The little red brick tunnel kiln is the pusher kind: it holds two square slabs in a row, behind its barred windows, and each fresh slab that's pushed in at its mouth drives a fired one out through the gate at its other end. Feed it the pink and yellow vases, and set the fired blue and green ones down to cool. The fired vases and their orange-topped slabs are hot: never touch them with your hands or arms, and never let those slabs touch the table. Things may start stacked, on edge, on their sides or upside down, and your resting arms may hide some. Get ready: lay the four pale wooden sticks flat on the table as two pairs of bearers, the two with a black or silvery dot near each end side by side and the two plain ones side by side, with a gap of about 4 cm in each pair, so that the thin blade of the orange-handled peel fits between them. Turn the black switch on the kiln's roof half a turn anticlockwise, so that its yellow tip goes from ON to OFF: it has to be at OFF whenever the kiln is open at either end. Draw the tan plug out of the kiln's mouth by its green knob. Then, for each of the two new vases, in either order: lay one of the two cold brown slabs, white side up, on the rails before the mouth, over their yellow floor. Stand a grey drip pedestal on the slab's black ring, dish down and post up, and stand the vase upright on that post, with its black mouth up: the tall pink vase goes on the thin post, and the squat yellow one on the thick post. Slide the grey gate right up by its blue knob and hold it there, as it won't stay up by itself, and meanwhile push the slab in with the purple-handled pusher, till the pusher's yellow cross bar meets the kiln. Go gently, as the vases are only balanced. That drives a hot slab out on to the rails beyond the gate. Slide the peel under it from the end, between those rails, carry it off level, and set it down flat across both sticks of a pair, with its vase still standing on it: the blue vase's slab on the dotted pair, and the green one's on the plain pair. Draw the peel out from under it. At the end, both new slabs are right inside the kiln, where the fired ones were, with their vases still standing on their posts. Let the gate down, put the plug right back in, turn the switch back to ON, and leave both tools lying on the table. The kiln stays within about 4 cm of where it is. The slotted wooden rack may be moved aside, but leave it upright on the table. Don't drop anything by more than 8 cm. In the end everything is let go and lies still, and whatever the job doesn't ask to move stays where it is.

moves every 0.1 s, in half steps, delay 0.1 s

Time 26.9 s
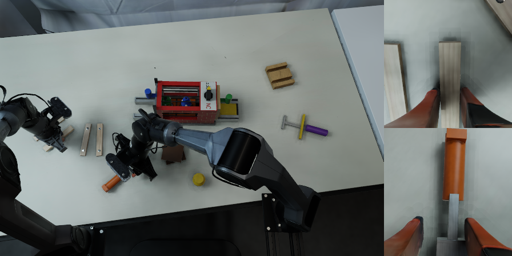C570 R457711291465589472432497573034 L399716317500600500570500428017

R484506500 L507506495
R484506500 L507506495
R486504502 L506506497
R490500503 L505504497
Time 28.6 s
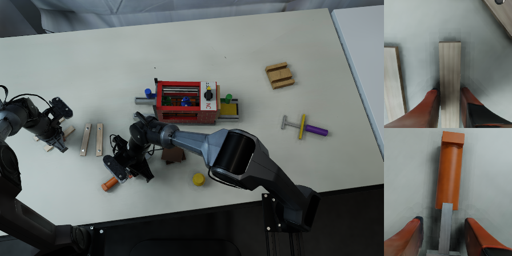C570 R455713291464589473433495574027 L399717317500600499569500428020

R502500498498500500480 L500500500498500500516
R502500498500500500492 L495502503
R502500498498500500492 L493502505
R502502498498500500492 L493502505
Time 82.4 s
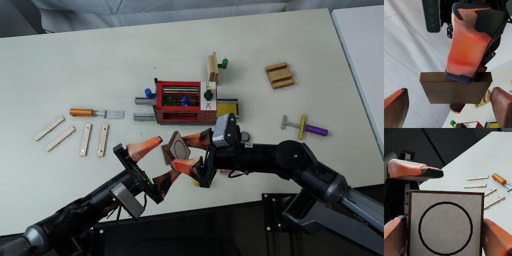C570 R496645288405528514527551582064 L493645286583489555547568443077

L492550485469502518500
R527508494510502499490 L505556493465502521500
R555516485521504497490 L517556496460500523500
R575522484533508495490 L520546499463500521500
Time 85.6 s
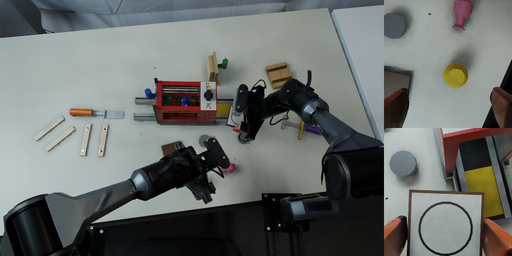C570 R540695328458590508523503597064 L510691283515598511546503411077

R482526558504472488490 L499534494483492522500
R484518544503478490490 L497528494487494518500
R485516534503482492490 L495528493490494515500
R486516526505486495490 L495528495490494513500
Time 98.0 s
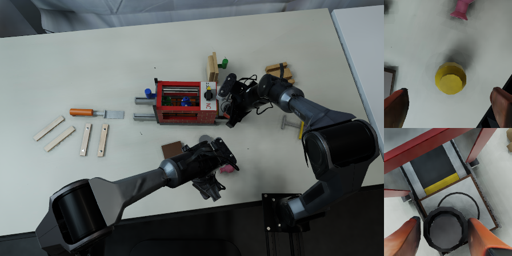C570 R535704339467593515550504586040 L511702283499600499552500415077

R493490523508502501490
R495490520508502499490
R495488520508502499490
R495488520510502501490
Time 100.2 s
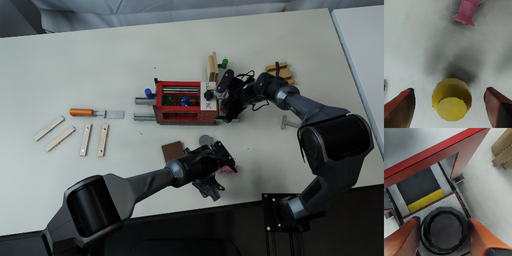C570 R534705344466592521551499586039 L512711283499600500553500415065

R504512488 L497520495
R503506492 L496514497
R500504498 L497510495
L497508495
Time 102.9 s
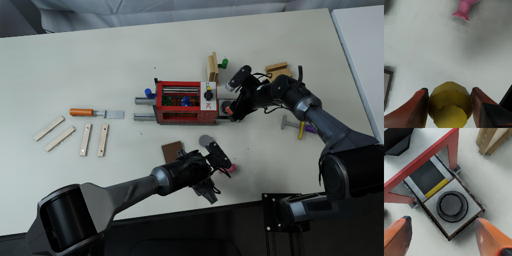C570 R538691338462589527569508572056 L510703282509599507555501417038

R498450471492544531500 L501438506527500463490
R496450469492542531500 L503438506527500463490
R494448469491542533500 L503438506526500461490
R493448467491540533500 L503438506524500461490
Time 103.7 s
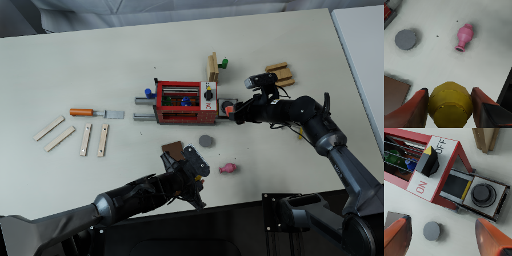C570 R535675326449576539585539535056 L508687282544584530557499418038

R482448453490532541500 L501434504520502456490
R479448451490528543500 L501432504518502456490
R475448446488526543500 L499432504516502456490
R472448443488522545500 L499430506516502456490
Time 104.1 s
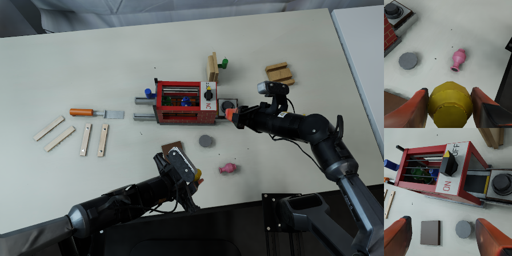C570 R533666319441566546579558517056 L508678282561570537556494418038

R470448439487520547500 L497430506514502456490
R466448437485514546500 L497428504514502456490
R465448434483510548500 L495428503513502453490
R463448432481506548500 L496426501513504453490
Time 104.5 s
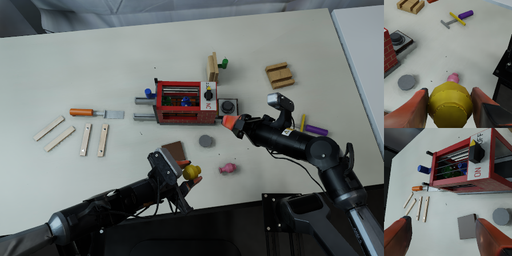C570 R528658309432554549564577505056 L507670282575552541554487417038

R461450430479502548500 L494426499511504453490
R462452428475496545500 L494426499510506455490
R462454428474492543500 L494426497510506455490
R460454428470488538500 L492424497508508455490
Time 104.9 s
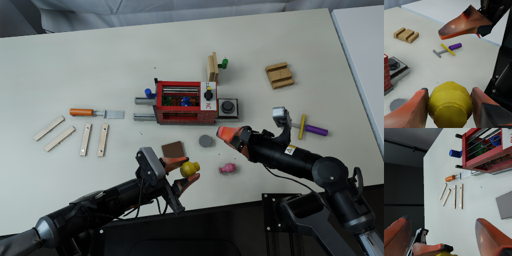C570 R522650298420540545543590496056 L506661282585532542549478416038

R461458430469486534500 L493426495508510457490
R474470452476490525500 L495442495507508467490
R479472463479490519500 L495450493506508473490
R478472467481490518500 L493454495506508475490
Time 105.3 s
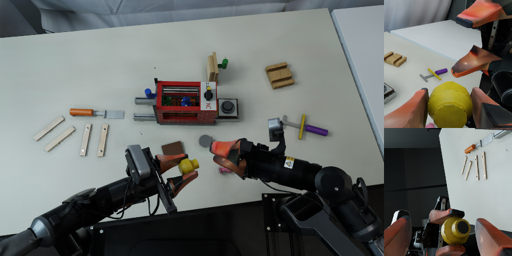C570 R516645288411532533528594484056 L505653282591513539541470414038

R477474462480488515500 L492458497503508476490
R480474469484490514500 L495464495503506480490
R485474478488492510500 L497470495503506482490
R486476484491494509500 L496476497504504486490
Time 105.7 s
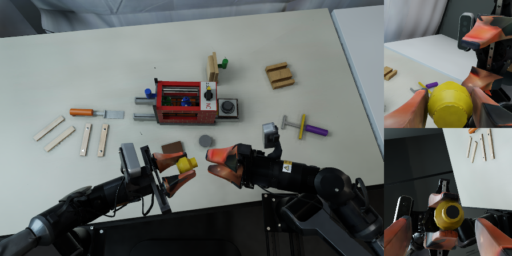C570 R513643282408530524524594475056 L504647281593502536535466413038

R488478486491494507500 L496478499504504488490
R488482486491494507500 L498482500502504488490
R488484488491494507500 L498484500501506490490
R486484486489492507500 L498484498501506490490
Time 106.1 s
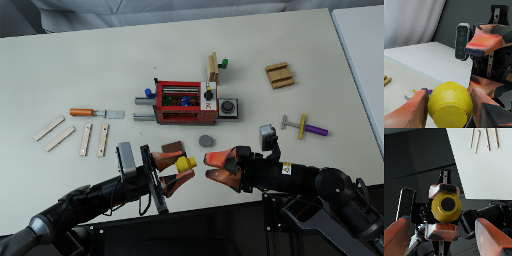C570 R512642280406528520522593472056 L503645281594496535531464412038

R488486488491494505500 L498486498501504492490
R491486493494496503500 L498488498501502494490
R492488497 L500492500
R496490501 L500494502
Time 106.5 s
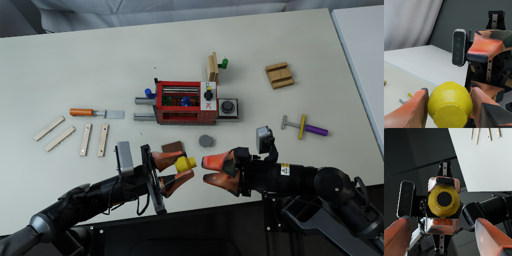C570 R511641278405527516521593468056 L503643281594493533528463411038

R495492503 L500494502
R497492506 L500494502
R497492506 L500494502
R497494504 L500496502
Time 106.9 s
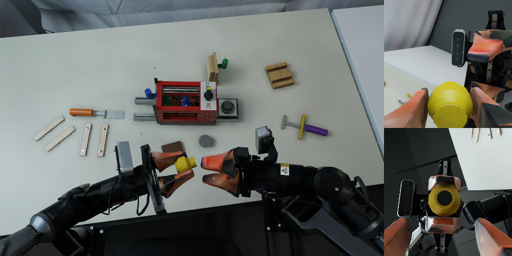C570 R511640277405527515521592468056 L503643281594492533528463411038

R498496502
R500498502
hold
hold
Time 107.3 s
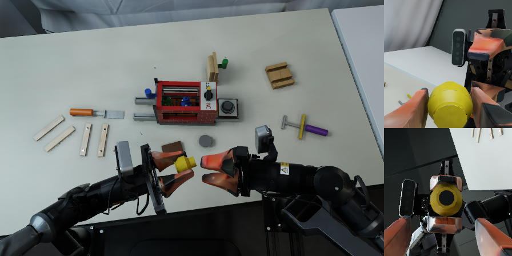C570 R510640277405527515521592468056 L503643281594492533528463411038

hold
R483502506
R466506509
R470506510
R472504510504502501500
R473504508
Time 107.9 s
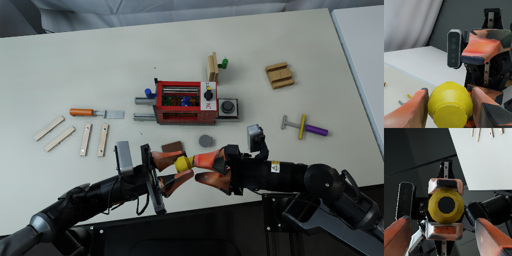C570 R506641279405527515521592467056 L503643281594492533528463411038

R473504506
R477504505
R479502503
R481502503
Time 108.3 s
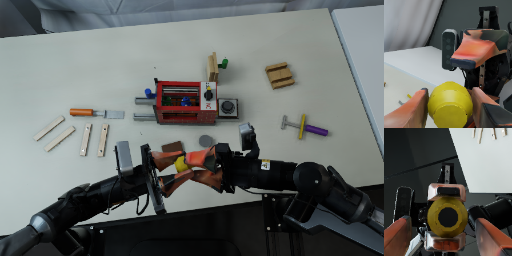C570 R502642280405527516521592467056 L503643281594492533528463411038

R483502504
R484502502
R488502500
R492500501
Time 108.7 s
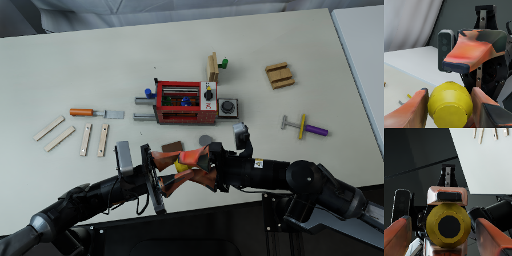C570 R499643280405527516521592467056 L503643281594492533528463411038

hold
hold
hold
hold
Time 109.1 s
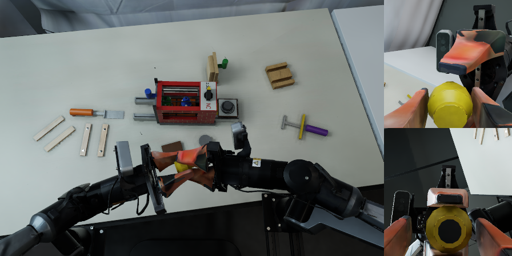C570 R498643281405527516520592468056 L503643281594492533528463411038

R500500498502498500471
R500500498500498500471
R500500498500498500484
R500498498500498500490
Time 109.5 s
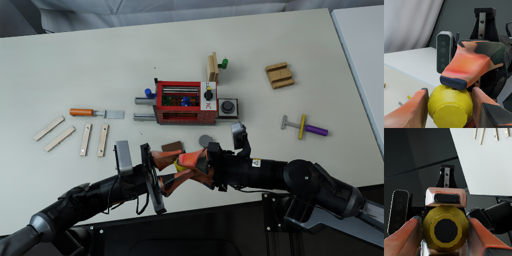C570 R498643280405527516521593469038 L503642281594491533528463411038

R500498500500500500490
R500498500500500500490
hold
hold
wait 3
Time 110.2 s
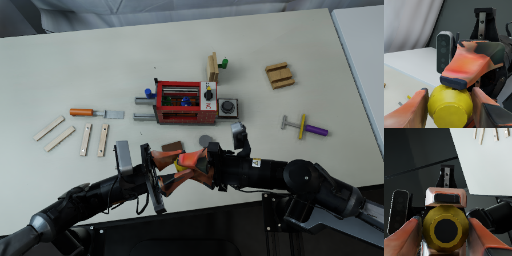C570 R498643280405527516521593468038 L503642281594491533528463411038

L500502500500500500514
L500502500500500500514
L500502500500500500509
hold
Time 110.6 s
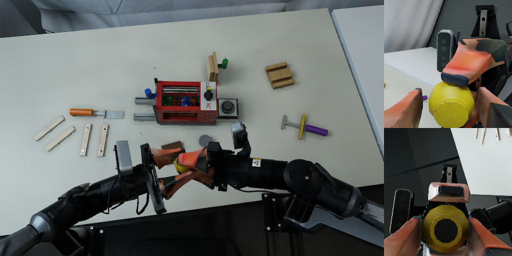C570 R498642281405526516520593469038 L503642281594492533528463411050

R500504498
R500504498
R502504500 L477504493
R502504500 L454504483
L440508483506496503500
L437508485509492505500
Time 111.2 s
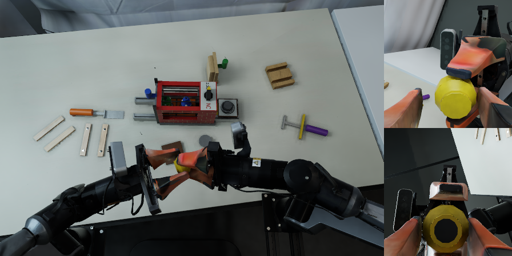C570 R498642281405526516520593469038 L499643281594492534529463412050

L451510501514484512500
L466510515520478515500
R516510504508502497490 L474514529521472521500
R531516510519504495490 L476516539523470523500
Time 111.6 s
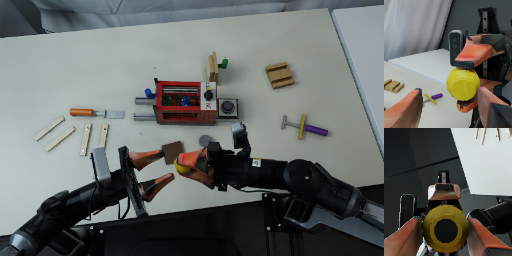C570 R498643281405527516521593469038 L491644281591494541538473412050

R546526521532508490490 L476516541520470527500
R555524526542510486490 L478514543520470529500
R556528532547512482490 L478512543520470531500
R557530538547512480490 L477506545518472531500
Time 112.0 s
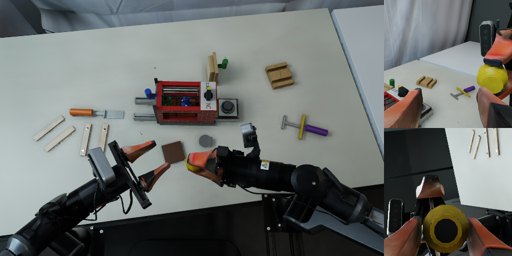C570 R505647283407530523526595482038 L488648288583503555555490417050

R554532546545514478490 L477506547516474532500
R552530548544514476490 L477508547511474534500
R548532545540512471490 L477510547507476535500
R550534549539512467490 L477514547503478539500
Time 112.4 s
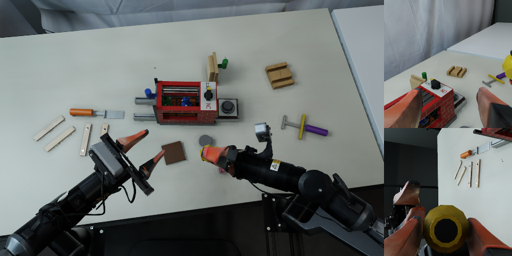C570 R513653290414535537538593501038 L484650296573513567567508426050

R547536553535512465490 L477516549498480540500
R545538553532510462490 L475518549496482540500
R541542554528508458490 L475522549490486541500
R540546560525506455490 L475526549486486540500
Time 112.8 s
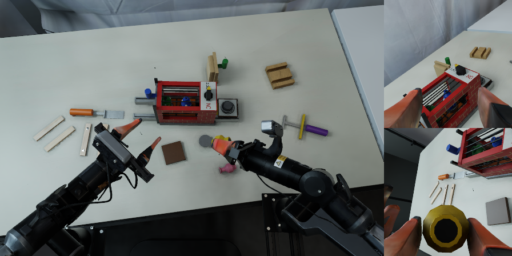C570 R521659298424542549555583514038 L480652303561527574571523433050

R537548564519504452490 L472526553483488538500
R535544568517502452490 L472528553480492540500
R531538569515498454490 L471526548479494535500
R519520551513496467490 L481518534483502524500
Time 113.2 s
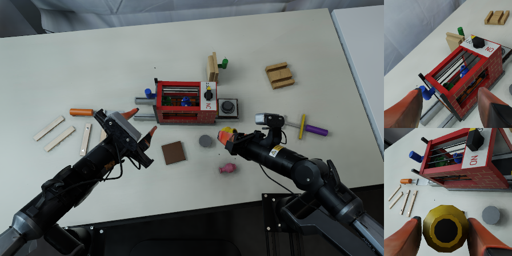C570 R527669307438557554575564519038 L476658312547547574569533435050

R517518553510496469490 L483520534477506521500
R518524561509494465490 L482524542473510520500
R522534574508490457490 L477528551467512520500
R521536580508486455490 L477532551466518515500
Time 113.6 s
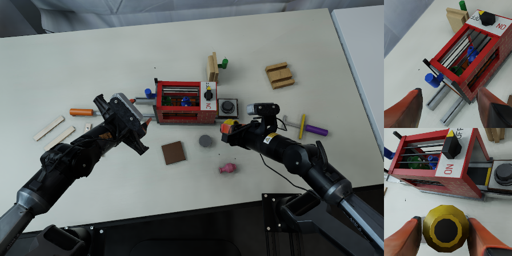C570 R530675314448568553585547523038 L473662320542563566563532429050

R519538583508482455490 L479534552464522509500
R515540583506480456490 L481532548466528497500
R512538585508478459490 L481532546469532490500
R509522564508484473490 L490518527481524489500
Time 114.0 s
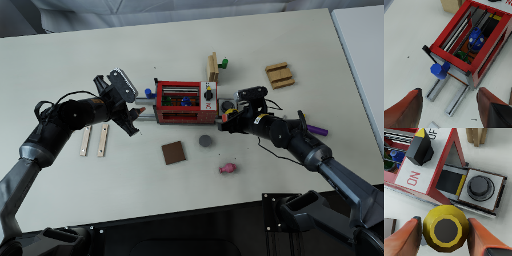C570 R533684326462580547592525532038 L468669329545576547554519418050

R505520561508484475490 L495514522486522486500
R504520561507484477490 L497510522488520484500
R501520563507484477490 L497508522490522482500
R503512549508488485490 L498504514494516487500
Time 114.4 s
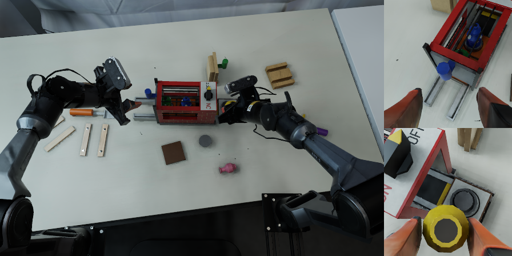C570 R534689334470585544591511541038 L466673335554576535545509411050

R501512538508490489490 L505504509495512489500
R497512534507492493490 L509504507497510490500
R496512532507494495490 L509504505497510490500
R498508530507496495490 L507502505497508492500
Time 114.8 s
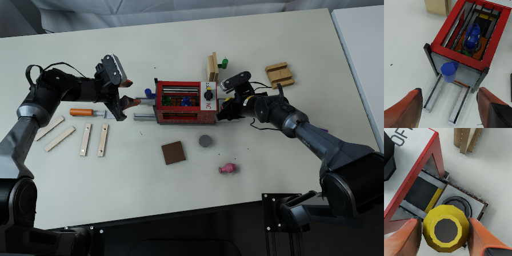C570 R534694338474587542589505546038 L466675337560574530541504409050

R498504528506496497490 L508500503497506492500
R496504528506496497490 L508498503499506494500
R496504528508496497490 L508498503499506494500
R496504526508496497490 L507498505499506492500
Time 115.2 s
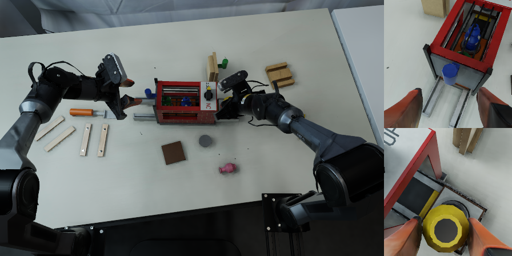C570 R534696340475587542588502548038 L466677339563573528538502408050

R497500524506498499490 L506496503499506494500
R497494520506498499490 L504494499499504494500
R497492518506498501490 L505490497
R498492514506500501490 L505490497
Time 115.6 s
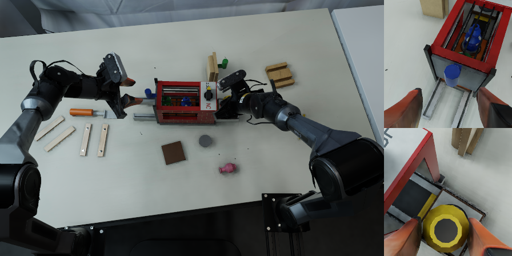C570 R534698342475588542587501549038 L467678340564572527537501407050

R498492514506500501490 L505490495
R498492514506502501490 L505490495
R498492512 L503492496
R499494508 L502494498
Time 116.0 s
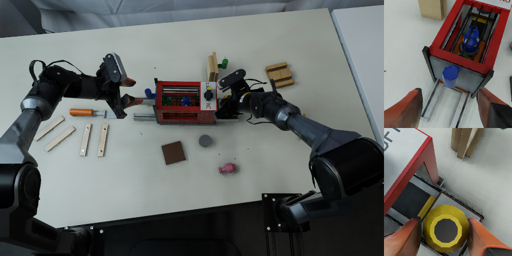C570 R534697343475587543587500550038 L467678339565571526537500407050

R499498504 L500494500
hold
hold
hold
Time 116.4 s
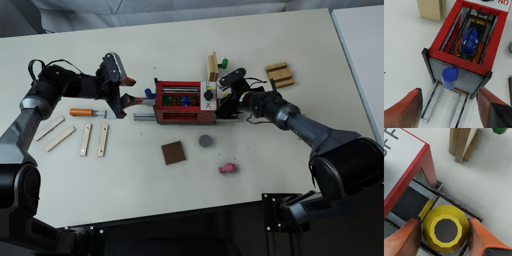C570 R534697343475586544587500549038 L467677339566571525536500407050

hold
R500506498
R501512496
R499516494502500502490
R501520490
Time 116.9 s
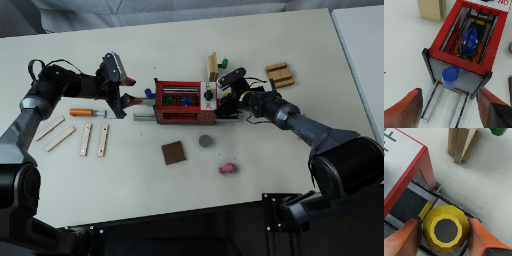C570 R534697344475586545587499549038 L467677339566571525536500407050

R502524486
R502526488
R502522488
R501516490
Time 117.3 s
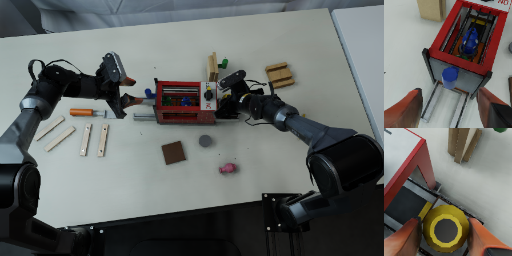C570 R534699344475585546587500549038 L467677339566571525536500407050

R502512488
R502510488
R502510488
R502508488
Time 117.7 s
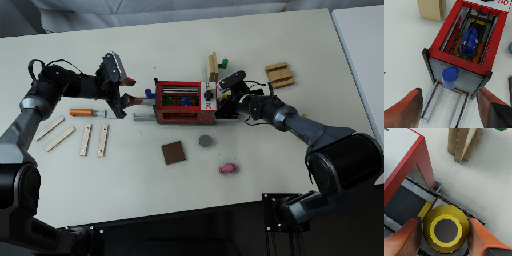C570 R534700344475585546587500549038 L467677339566571525536500407050

R501506490
R501504494
hold
hold
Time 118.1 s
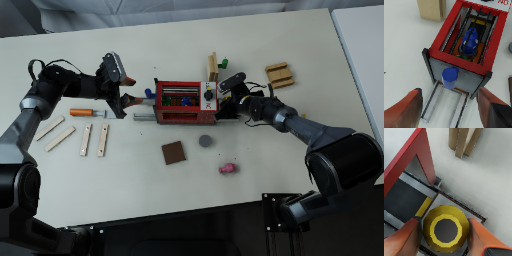C570 R534701343475585545587500549038 L467677339566571525536500407050

hold
R500500498498500500514
R500500498498500500514
R500500498500500500510
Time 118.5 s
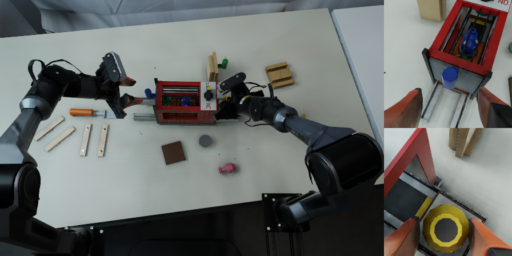C570 R534701343475585545587500549045 L467677339566571526536500407050

hold
hold
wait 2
R506478489
R514456476498500500500
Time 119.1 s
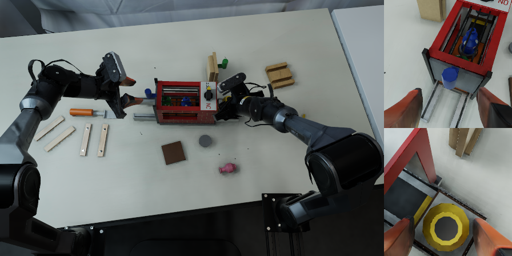C570 R534701342475586545587500549051 L467677339566571526536500407050

R530452458494512503500
R542458447491524507500
R554476449487538508500
R557490455486544510500
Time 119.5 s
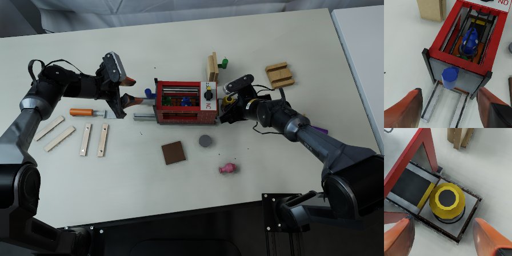C570 R538694336476586544590503543051 L467677339566571526536500407050

R558496464486546510500
R557496466486546510500
R557496470486546512500
R557498470486546512500
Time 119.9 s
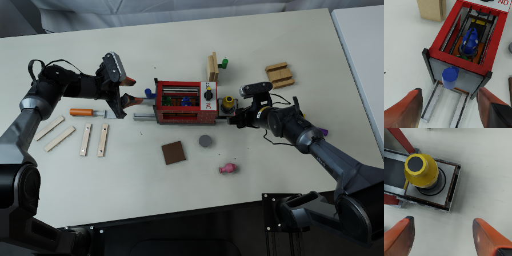C570 R547693329482589543598511518051 L467677339566571526536500407050

R557498472484546510500
R555498471484548512500
R556500474486548512500
R556502474486548512500
